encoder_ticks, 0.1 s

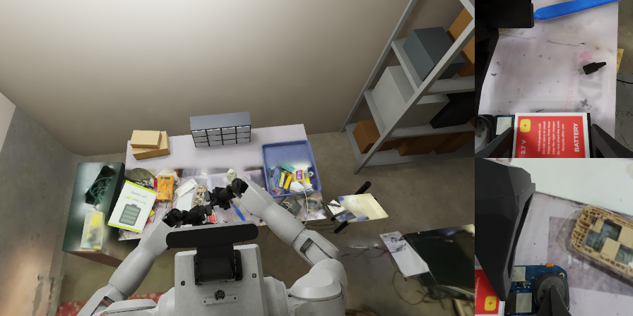R joints -18 -24 45 89 10 -18 64, 466 65 26, -11 70 -70, 99 15 0, 0. L joints -2 39 -32 -107 -3 25 51, 401 70 27, 12 -69 -71, -99 -16 0, 56. Camera 16 -48 1325, 47 -3 -88, -10 -99 -2
1839,1775,2559,3062,2164,1839,2780,0,2029,2492,1685,828,2015,2331,2625,56

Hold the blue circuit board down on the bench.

1843,1774,2560,3055,2167,1844,2774,0,2027,2490,1684,837,2015,2322,2622,45
